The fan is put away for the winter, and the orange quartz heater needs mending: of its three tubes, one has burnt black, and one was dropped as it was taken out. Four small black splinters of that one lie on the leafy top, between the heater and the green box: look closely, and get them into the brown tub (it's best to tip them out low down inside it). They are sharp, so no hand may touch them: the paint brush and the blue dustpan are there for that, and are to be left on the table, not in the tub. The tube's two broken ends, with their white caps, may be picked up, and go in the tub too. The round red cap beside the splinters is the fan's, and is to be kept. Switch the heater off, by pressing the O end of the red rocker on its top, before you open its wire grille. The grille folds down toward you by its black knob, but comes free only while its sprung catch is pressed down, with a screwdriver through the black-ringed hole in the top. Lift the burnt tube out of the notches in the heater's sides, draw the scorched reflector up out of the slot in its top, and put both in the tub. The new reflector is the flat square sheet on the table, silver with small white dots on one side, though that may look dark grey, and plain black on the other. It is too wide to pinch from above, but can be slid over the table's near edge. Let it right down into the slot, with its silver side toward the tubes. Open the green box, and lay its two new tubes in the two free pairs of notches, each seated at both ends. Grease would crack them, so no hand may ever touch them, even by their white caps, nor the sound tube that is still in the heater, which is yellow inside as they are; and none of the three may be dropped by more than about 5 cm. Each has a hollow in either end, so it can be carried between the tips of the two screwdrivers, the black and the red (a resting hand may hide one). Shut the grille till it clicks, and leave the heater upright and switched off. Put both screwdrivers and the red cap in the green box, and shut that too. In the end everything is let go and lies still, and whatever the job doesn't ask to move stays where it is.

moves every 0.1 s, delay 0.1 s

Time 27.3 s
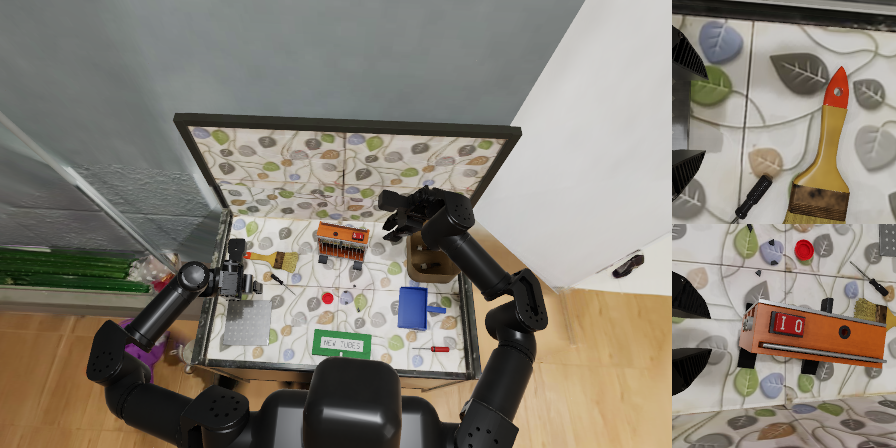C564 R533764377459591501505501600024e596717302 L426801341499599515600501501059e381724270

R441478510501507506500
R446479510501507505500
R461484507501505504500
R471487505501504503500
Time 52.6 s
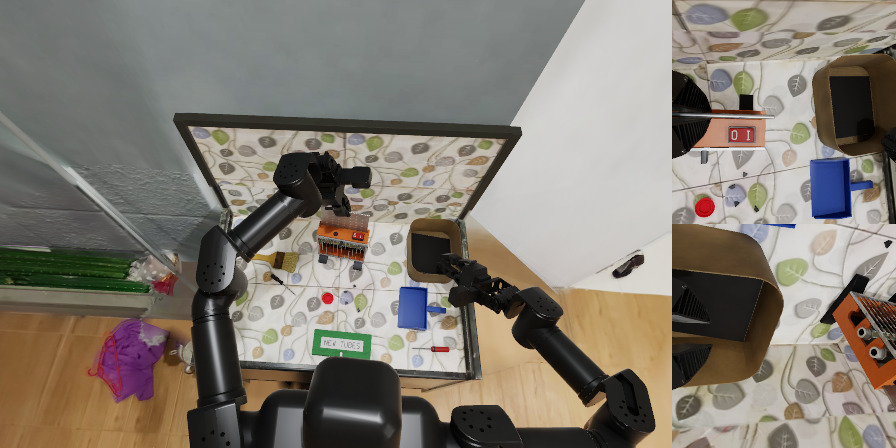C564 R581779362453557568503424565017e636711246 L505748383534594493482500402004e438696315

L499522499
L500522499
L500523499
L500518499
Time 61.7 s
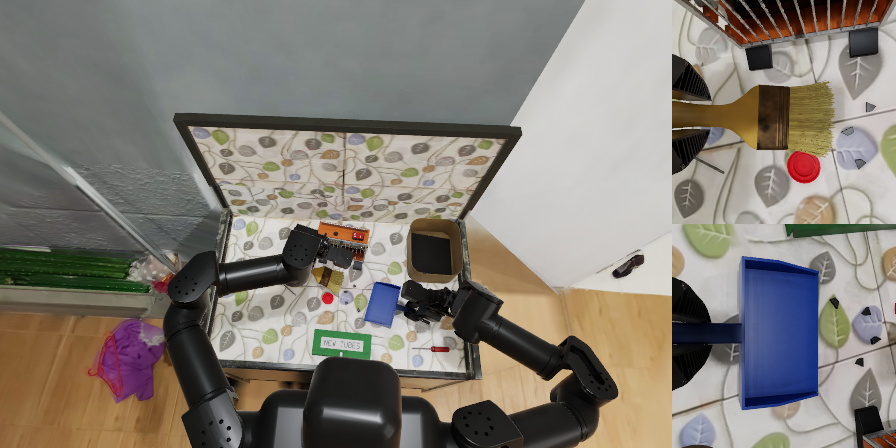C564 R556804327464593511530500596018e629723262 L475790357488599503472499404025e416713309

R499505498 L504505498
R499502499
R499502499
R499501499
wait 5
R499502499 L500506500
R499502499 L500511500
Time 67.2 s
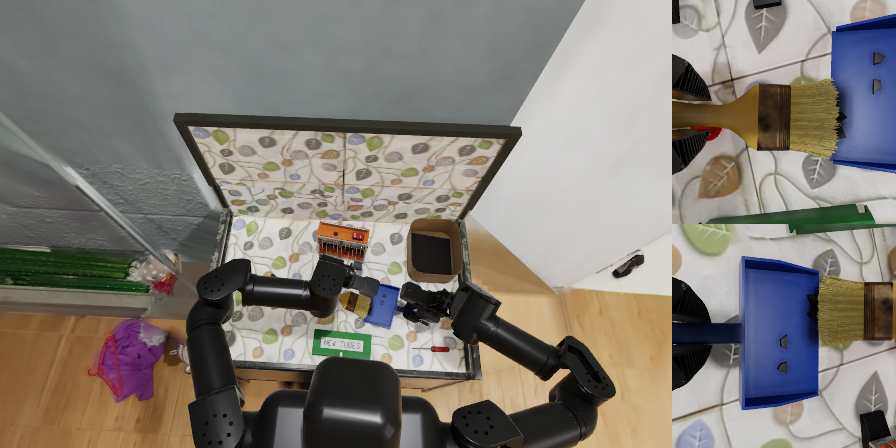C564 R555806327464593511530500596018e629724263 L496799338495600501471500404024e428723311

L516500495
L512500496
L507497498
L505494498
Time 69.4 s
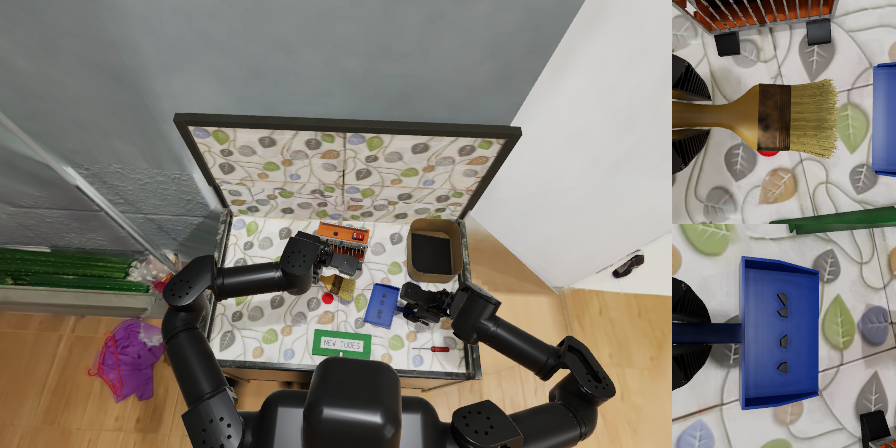C564 R555806327464593511530500596018e629724262 L482786348499600499471499404024e413715307

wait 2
R501496500502500507490 L489501505500500499490
R502491500504500514490 L478502511500500498490
R512475502504501509490 L460504520499498497490
R514461501502501504490 L449506524498499496490
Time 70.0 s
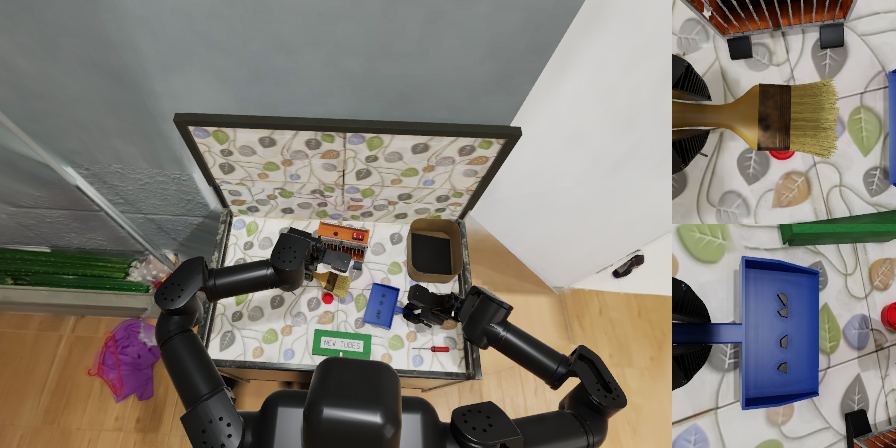C564 R556803325454588513529501596018e632720256 L476786352501600499470499405024e409715304

R511451504503500503490 L441509528499498496490
R514451506503500502490 L440511529499498496490
R519459517503499501490 L443517528498495492490
R524467527503498500490 L444522529497491488490
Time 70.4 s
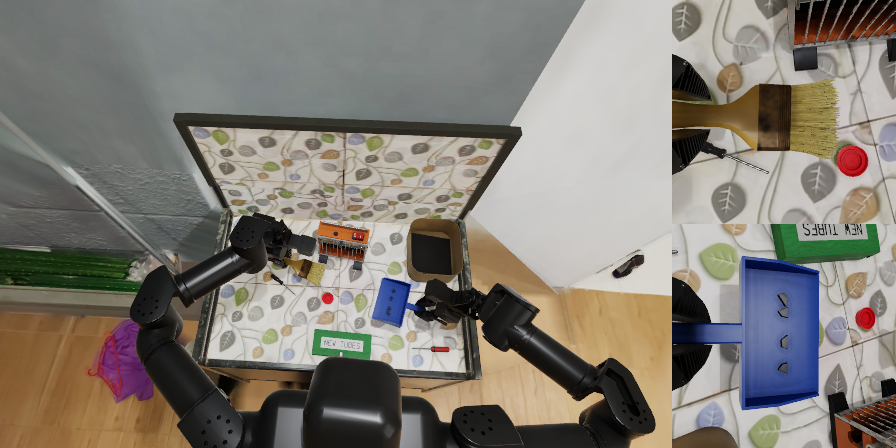C564 R561787325450586513529502596018e635711250 L454789363509600497471500404024e399715297

R529480536502498499490 L451525524497490488490
R530489541502498499490 L458524520498491490490
R528494542501498499490 L470520515498493493490
R529496541501497499490 L478518512498494494490
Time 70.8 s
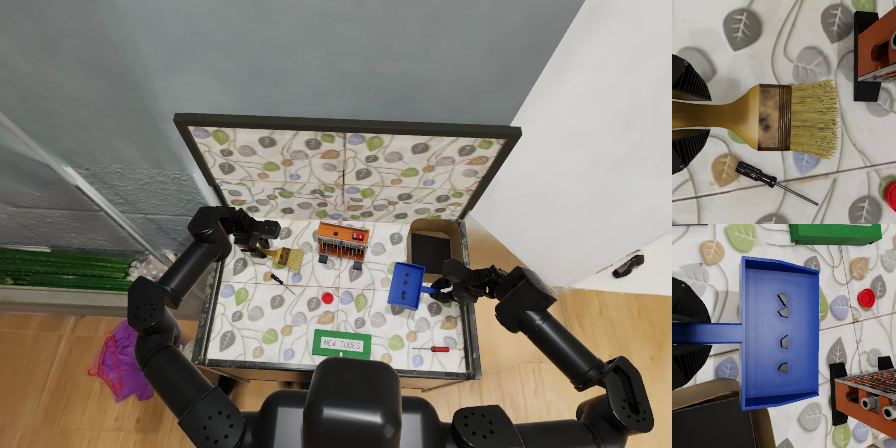C564 R573780337451586512524501597018e634712253 L436798373525597496482500402024e397719295

R529496541501497499490 L490521507499497496490
R529496540501498499490 L493526503
R529495541501498499490e486517526 L499525499
R529496541501498499490e483517529 L500522498
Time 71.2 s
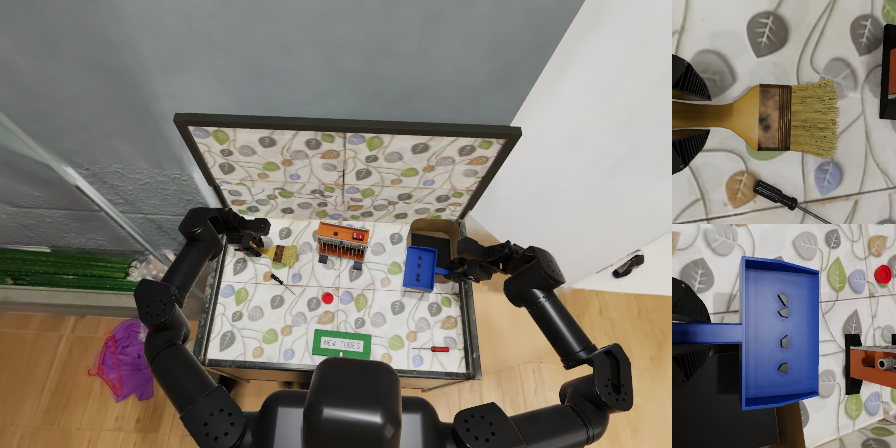C564 R585780352452587508519501598018e630717263 L431805377530595496486500401024e401723297

R527495540501498499490 L500514498
R528495539 L501507498
R522495532502499500490 L501503499
R518496524 L501503499
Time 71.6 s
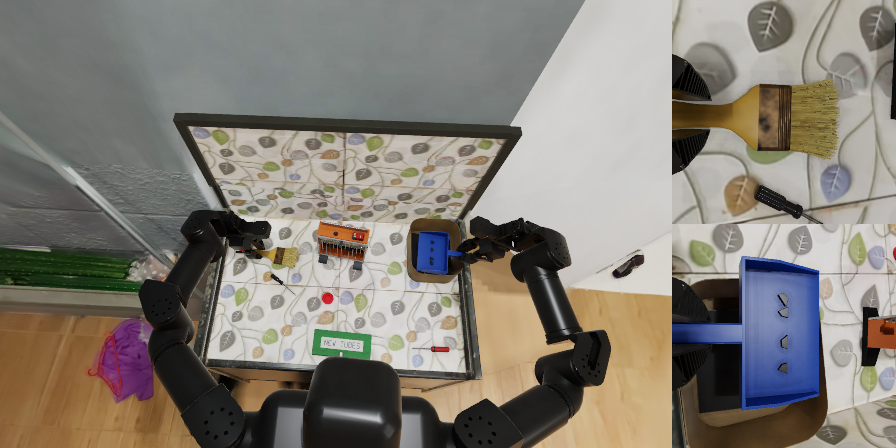C564 R596779366453588506515501599018e623722276 L431809376530595496486500401024e402725298

R511496516501500499490 L501503499e502506499
R507496511 L501503499
R503497508500499496490 L503503498
R501499507500499493490 L502503499
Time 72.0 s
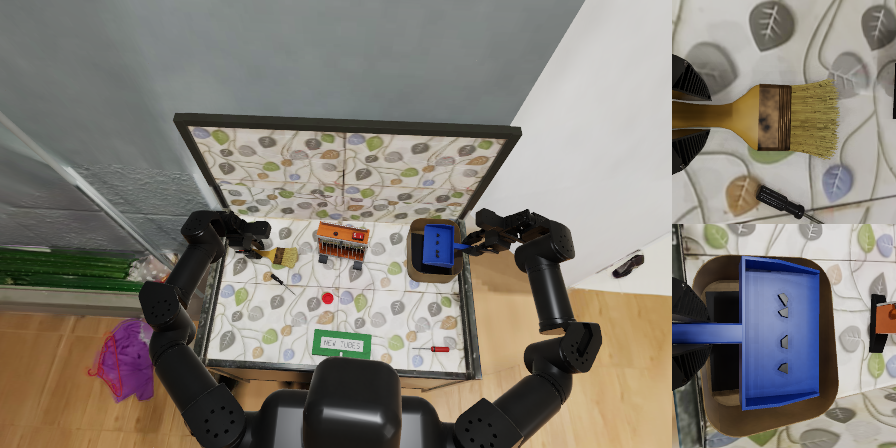C564 R600779372455589506514501599018e619721282 L431809376530595496486500401024e403726297

R496499506500499488490 L501502499
R495500505499500484490 L500502499
R491500505499499484490 L501502499
R490501504499498484490 L501502499
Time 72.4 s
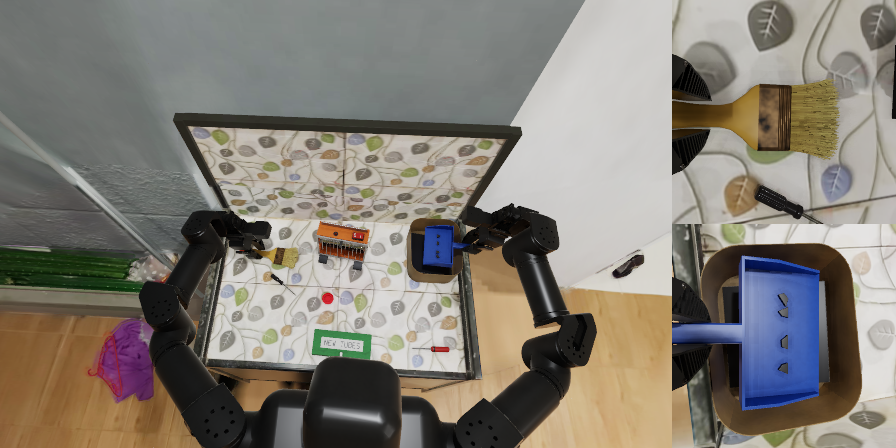C564 R600781373473596503515501599018e617720284 L431809376530595496486500401024e403726297

R490501503499499485490 L501502499
R489500503500499486490e492490510 L501502499
R490499503500499486490e492488511 L501502499
R492497503499499486490 L501502499
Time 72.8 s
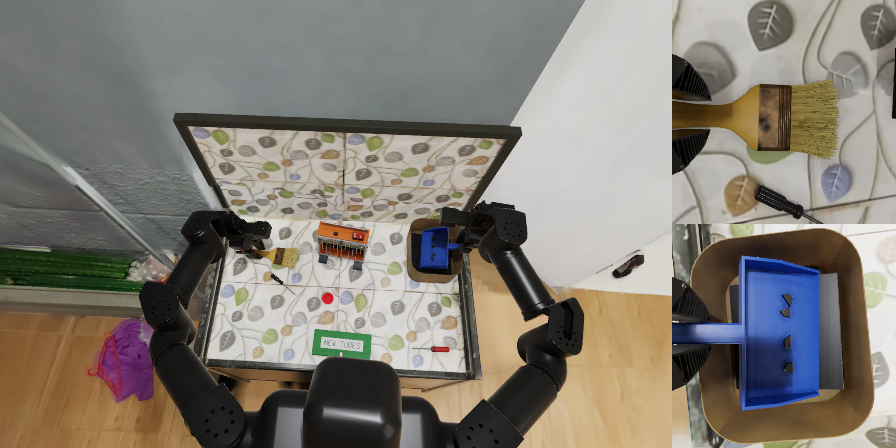C564 R597782374495600500515500599018e614718289 L431809376530595496486500401024e403726297

R490493503499499487490
R490489503499499487490
R489488504499499487490
R490488504500499488490
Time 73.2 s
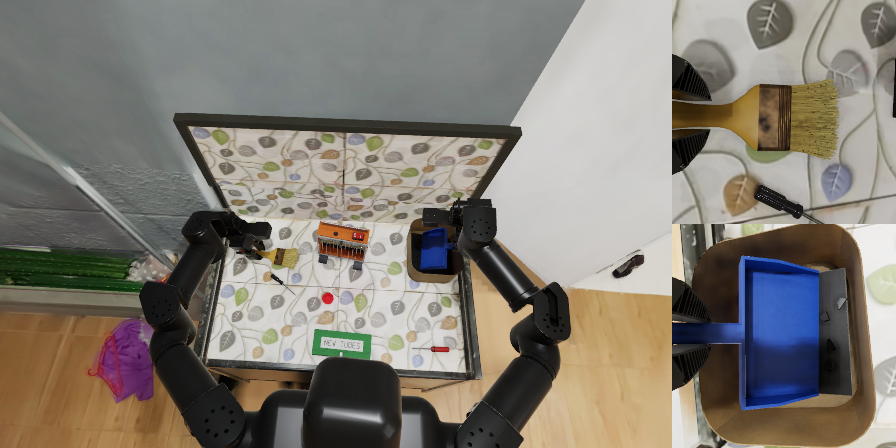C564 R594780374514599497515501599018e609715294 L431810376530595495486500401024e403727297

R494492503500499494490e492486508
R498496502e498488503
R502496503 L500500500500500500514
R501497502 L500500500500500500512
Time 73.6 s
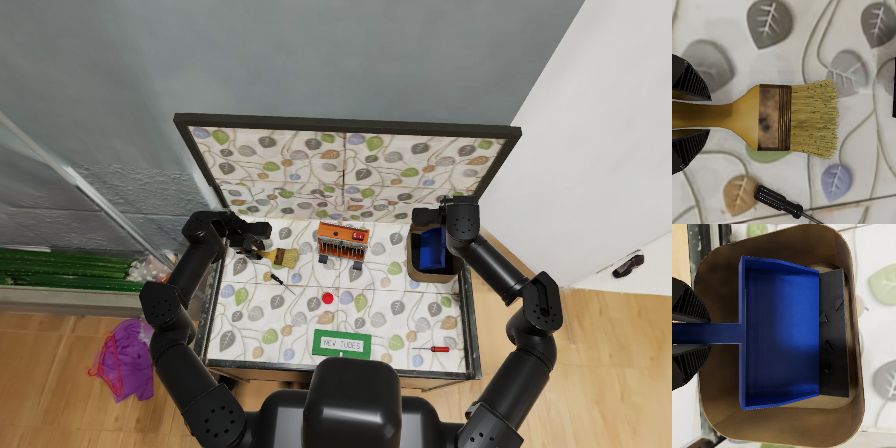C564 R592779374522597496514501599018e606711297 L431810376530595495486500401025e403727297

R500497502 L500500500500500500510
R500497502
R500497502
R500497502
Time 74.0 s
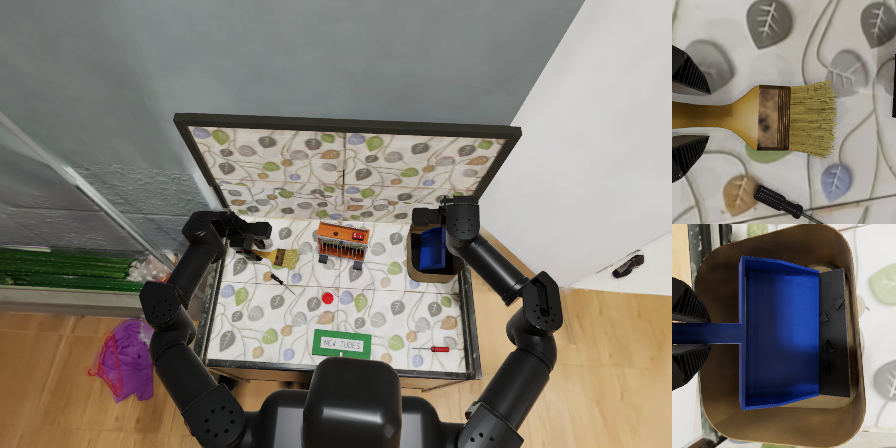C564 R592779374522597496514501599018e606711297 L431810376530595495486500401035e403727297

R500497502
R500498502
hold
hold
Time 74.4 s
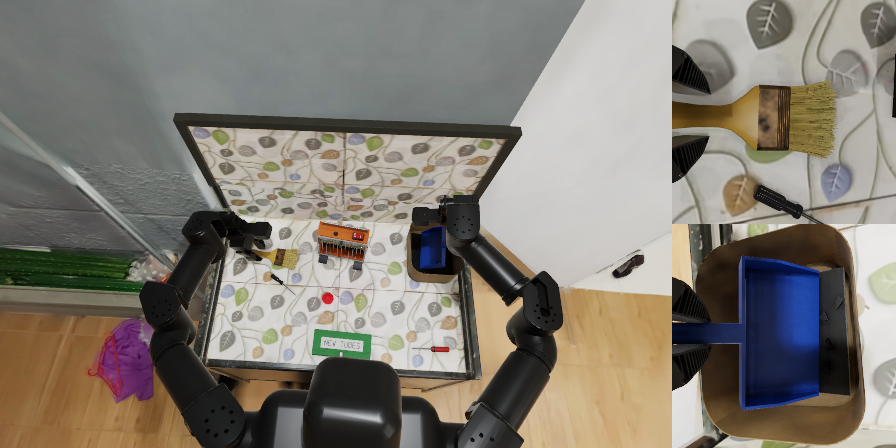C564 R592778375522597496514500599018e606711296 L431810376530595495486500401035e402726297

hold
R503495500501500506490 L499489500
R506492499502500513490 L499477500
R513486498503501521490 L502469497500503500500
R513484496503500526490 L507469492500507499500
R513485493504501523490 L515480481500513498500
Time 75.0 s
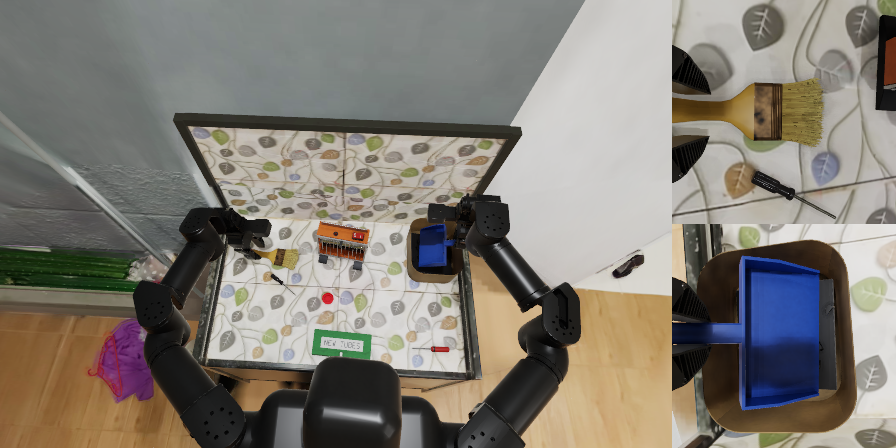C564 R594774374499600499513501599018e613711291 L432802374529595493482498402035e400724296

R509489489503501519490e523497476 L520489474500518498500
R498496479501500512490e521496476 L523495468500521498500
R495501472500500505490 L524498465499521499500
R485507458500499504490 L518499470499517499500
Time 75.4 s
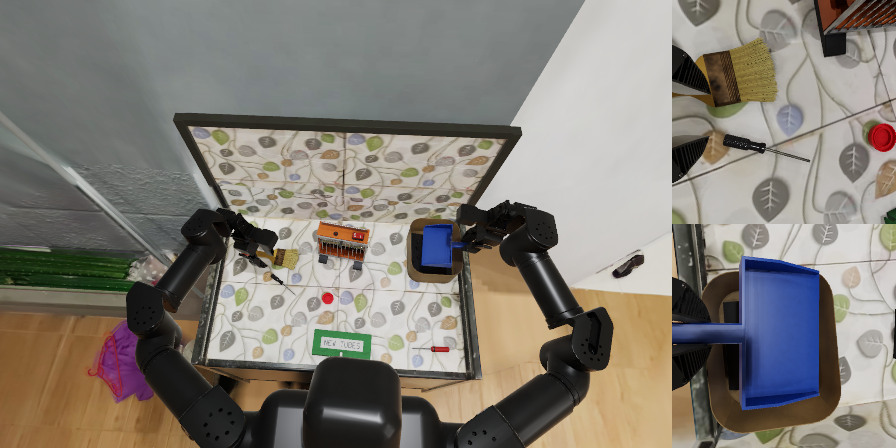C564 R596770368476597504514500599018e623710279 L441797364530594486457500410035e396722293

R481508448501499505490 L515500477499514499500
R479509440500498506490 L507505483499509500500
R476509438500497507490 L506509487500507500500
R480509444500498506490 L502515492500504500500
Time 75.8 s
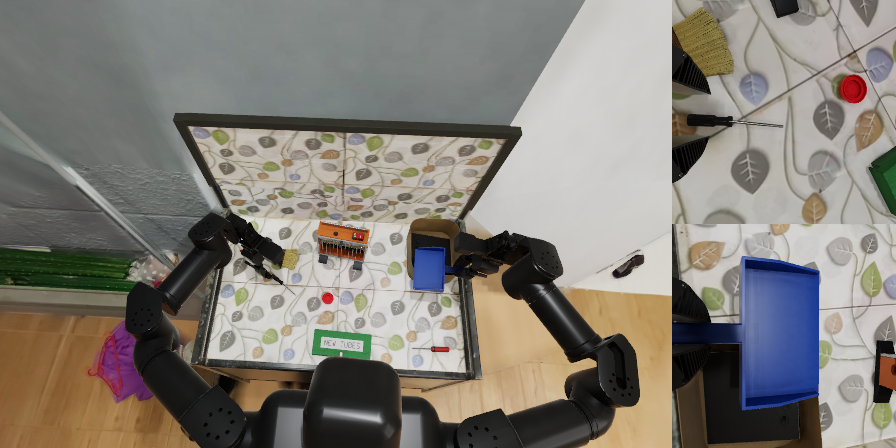C564 R588773347467594505514500599018e632709263 L447797355528594480442500419035e395722292

R483508451500499504490 L499519496
R488520465500499503490 L498514498
R492533476 L499506498
R496547486499500502490
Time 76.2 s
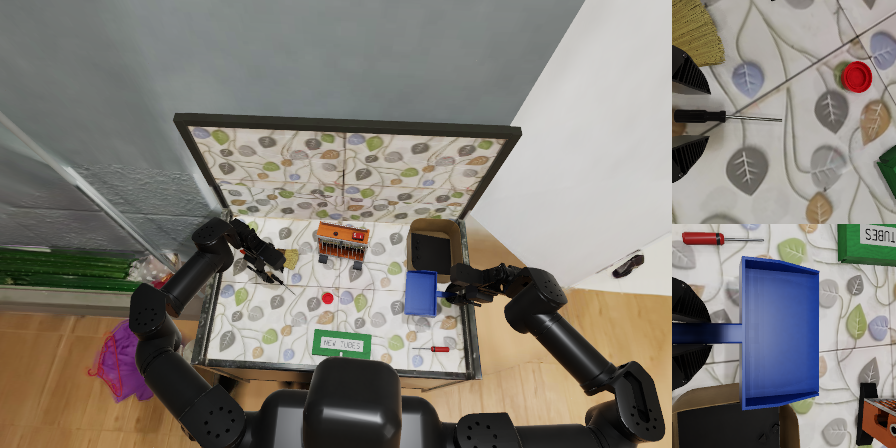C564 R582779331462592506512499599018e636707250 L448802354527594479440500420035e396724292

R498553492
R501551495
R500545496
R500532497
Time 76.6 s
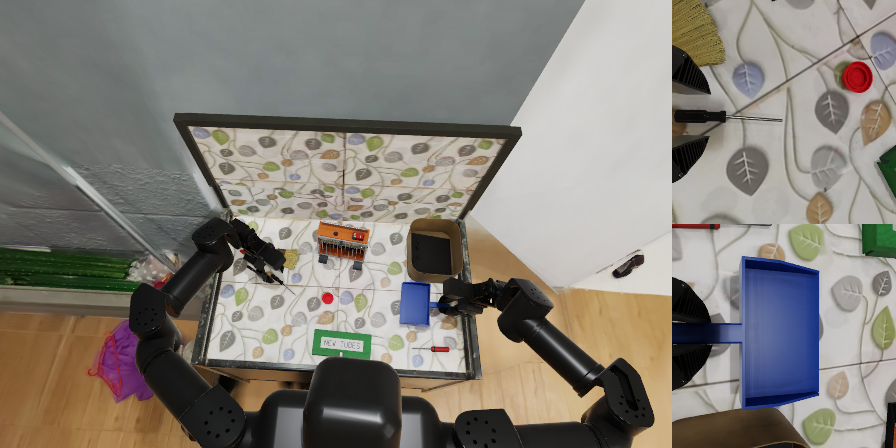C564 R581798329460592506513499599018e635710251 L448802354527594479440500420035e396724292

R500523497
R500511499499499501514
R500504498499499501512
R500501499500500500510
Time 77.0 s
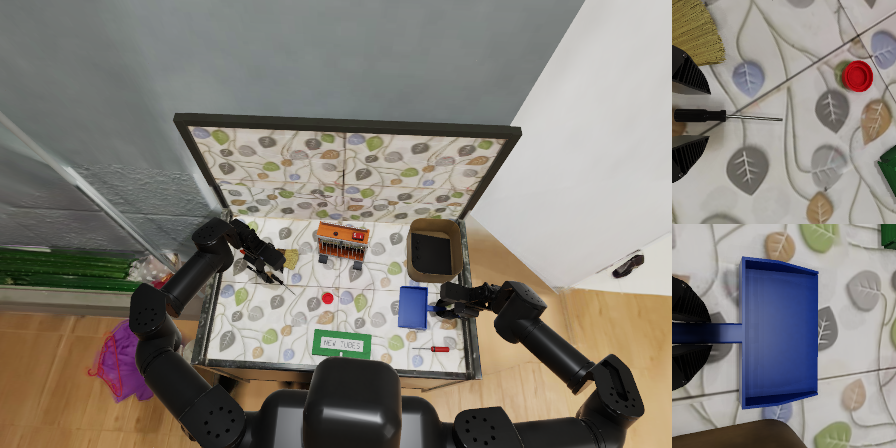C564 R581806328460591505512499599022e635713253 L447802353527594479440500420035e396724292

R500501498
R500501498
R500502499
R500502499
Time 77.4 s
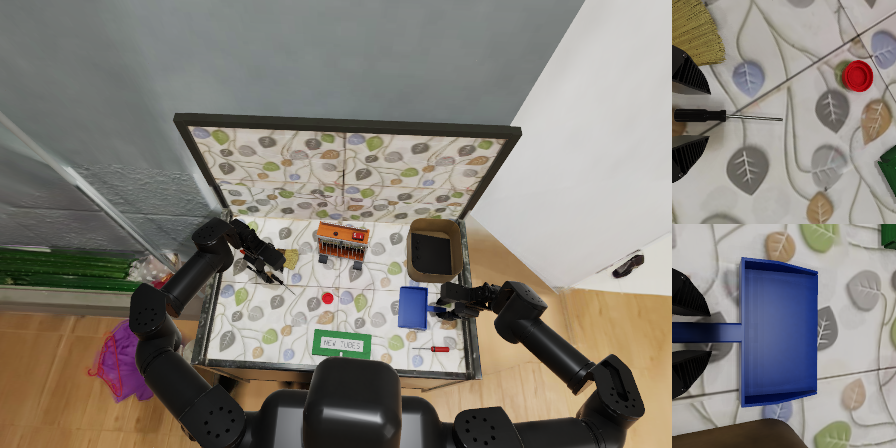C564 R581806328460591506512499599028e635713252 L447803353527594479440500420035e396724292

R500502498
R500501498
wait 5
R500490499 L500507500
R500479499 L500515500499499500500
R499471503 L500520499
R499470503 L500519499
R499482503 L500511499500500500464
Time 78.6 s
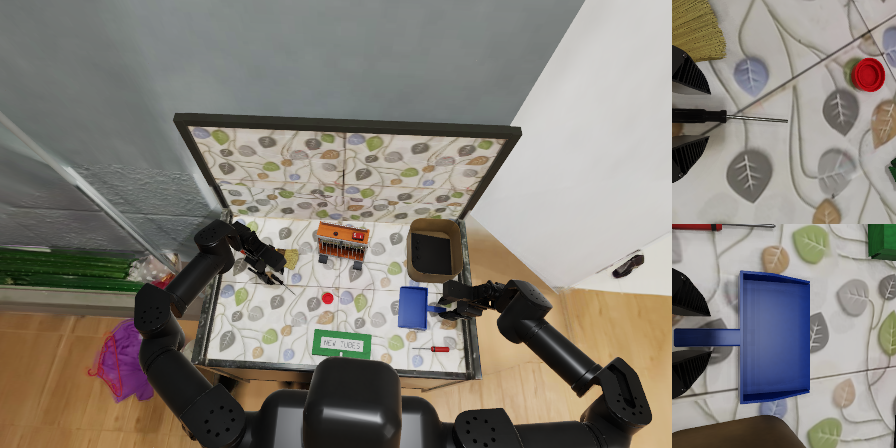C564 R581798327460591504512500599028e635711250 L447808354527594479441499419035e397726293

R500493503 L501504499500500500464
L501500500500500500474
L501500500500500500487
L501500500500500500487
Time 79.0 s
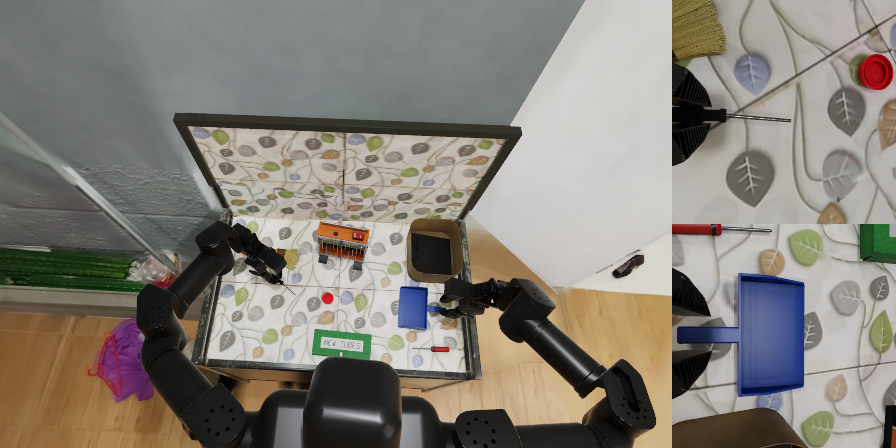C564 R581795328460591505512500599028e636709250 L447810354527594479441499419014e398727293

L501500500500500500487
L501492500
L501484500
L500472502
L500464503
L501467503
